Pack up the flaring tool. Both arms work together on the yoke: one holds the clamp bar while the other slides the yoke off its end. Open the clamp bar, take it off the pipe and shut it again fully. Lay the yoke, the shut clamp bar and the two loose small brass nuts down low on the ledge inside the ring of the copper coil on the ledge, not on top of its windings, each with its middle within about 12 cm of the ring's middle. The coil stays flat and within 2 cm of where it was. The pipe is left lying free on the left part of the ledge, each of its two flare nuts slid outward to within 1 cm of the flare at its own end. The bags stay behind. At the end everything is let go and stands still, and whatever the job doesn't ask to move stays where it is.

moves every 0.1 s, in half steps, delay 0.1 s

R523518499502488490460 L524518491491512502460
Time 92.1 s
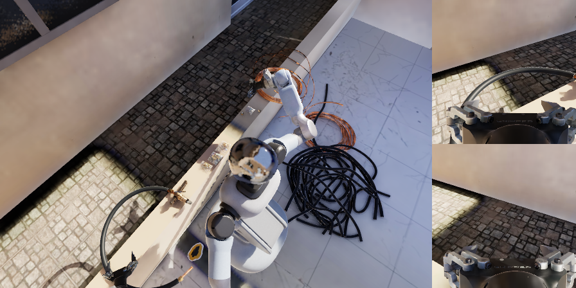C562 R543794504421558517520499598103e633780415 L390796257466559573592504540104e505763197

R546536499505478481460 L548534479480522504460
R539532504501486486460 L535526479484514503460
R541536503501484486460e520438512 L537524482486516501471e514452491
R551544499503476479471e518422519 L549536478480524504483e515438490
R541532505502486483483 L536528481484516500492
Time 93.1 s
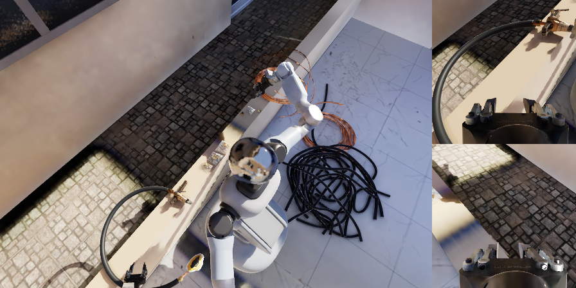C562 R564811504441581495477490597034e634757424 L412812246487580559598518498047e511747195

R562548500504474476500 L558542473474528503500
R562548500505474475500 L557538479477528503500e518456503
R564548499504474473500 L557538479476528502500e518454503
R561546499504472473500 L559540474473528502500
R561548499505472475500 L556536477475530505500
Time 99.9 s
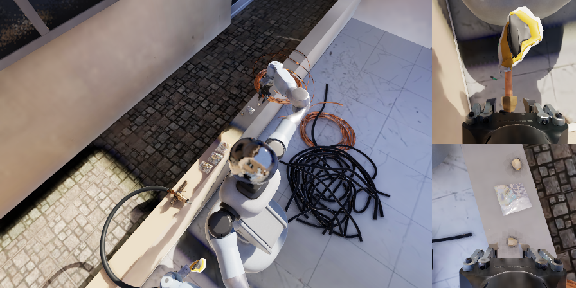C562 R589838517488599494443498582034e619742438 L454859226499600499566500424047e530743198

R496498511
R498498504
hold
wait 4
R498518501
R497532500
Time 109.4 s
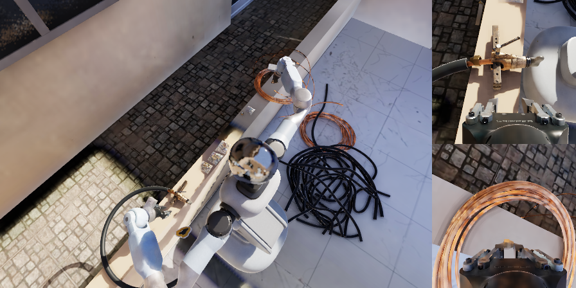C562 R613826555501592540524461589016e621742437 L435827315528591531585492448041e454744213

L495500525503498497500
L497500521502498496500
L495500519
L497500518
L498498517502498499500
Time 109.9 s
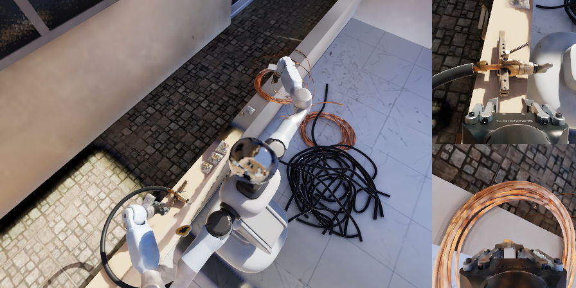C562 R613826555501592540524461589016e621742437 L434828319529590532586490450041e450744216

L500498518
L498500517
L500498513
L501498507
L502498506
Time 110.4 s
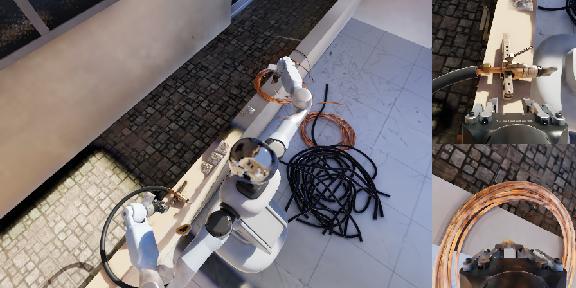C562 R613826555501592540524461589016e621742437 L433828322529590533586490450041e448744217

L502496506
L502496506
L502496506
L501496504
L501498504
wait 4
R509528508502500499490
R517554514504500499490
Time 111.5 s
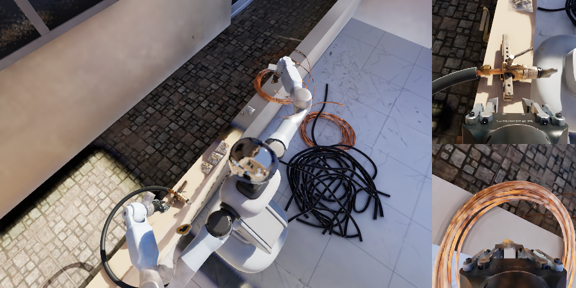C562 R613827556500591541524460588016e620742437 L433828322529590533586490450041e448744217

R530566511505500496490
R528544506
R521536506502502496490
R513534510
R515534506502500496490
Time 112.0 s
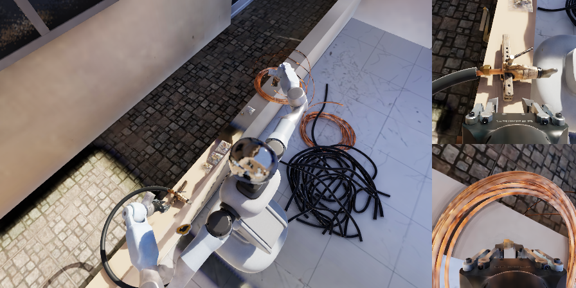C562 R616838559501590544524457587016e616743440 L433828322529590533586490450041e448744217

R518526506
R514522504
R511516504
R513514503
R508512504502500499490
